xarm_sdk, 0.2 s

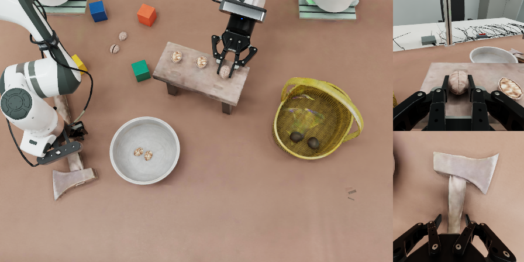R 589 -376 15, -3 -3 -100, 43 -90 1, 70. L 426 112 209, 91 -30 -28, -31 -95 0, 32. Camera 873 49 1033, -31 -2 -95, -3 100 -1
right.set_servo_cartesian([588.7, -375.8, 14.6, 179.4, 2.3, 25.5])
right.set_gripper_position(677)
left.set_servo_cartesian([425.6, 111.5, 208.5, 179.8, -73.5, -18.0])
left.set_gripper_position(309)

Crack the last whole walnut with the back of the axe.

right.set_servo_cartesian([589.6, -377.8, 21.8, 179.1, 2.4, 25.7])
right.set_gripper_position(675)
left.set_servo_cartesian([424.2, 111.5, 205.9, 178.8, -73.1, -17.3])
left.set_gripper_position(0)
